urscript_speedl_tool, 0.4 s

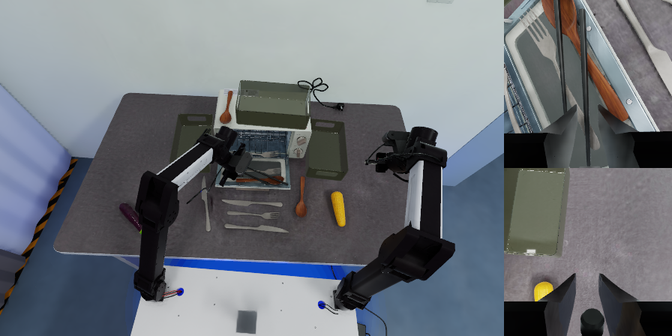R 447 731 463, 2 87 48, 100 0 -6, 24. L -20 867 510, 45 89 11, -47 34 -82, 22. Camera 939, 2 85 52, 100 -2 0

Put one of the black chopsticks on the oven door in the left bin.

speedl(in_tool([0.000, 0.000, 0.000, 0.00, 0.00, 0.00]), a=5) # right
rq_move(185) # right
speedl(in_tool([-0.009, 0.001, 0.022, 0.00, 0.00, 0.00]), a=5) # left
rq_move(192) # left
